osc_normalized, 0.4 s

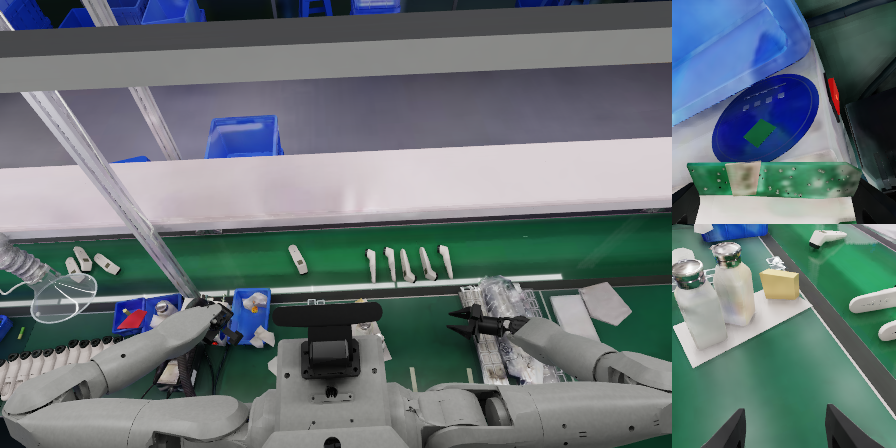R 354 -393 163, 33 87 -37, 94 -35 1, 41. L 396 409 119, 20 26 -94, -82 57 -2, 79. Camera -88 -16 1400, 57 -1 -82, -5 -100 -2

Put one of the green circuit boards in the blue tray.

[0.000, 0.000, 0.000, 0.000, 0.000, 0.000, 0.07, -0.017, -0.105, 0.188, 0.014, 0.009, 0.006, -0.60]
